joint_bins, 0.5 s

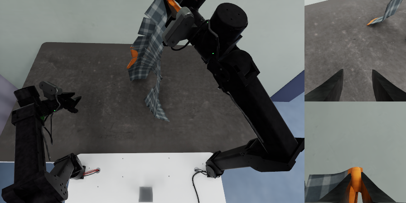R joints 42 81 111 -17 7 -59, 341 -67 588, 82 54 18, 19 -56 81, 12. L joints 28 56 47 -39 46 39, 283 305 198, 71 -43 -56, -51 -86 2, 36. Camera -98 -17 832, 49 -2 -87, -1 -100 1

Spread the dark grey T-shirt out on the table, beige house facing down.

134 137 155 124 138 124 0 128 128 128 128 128 128 106
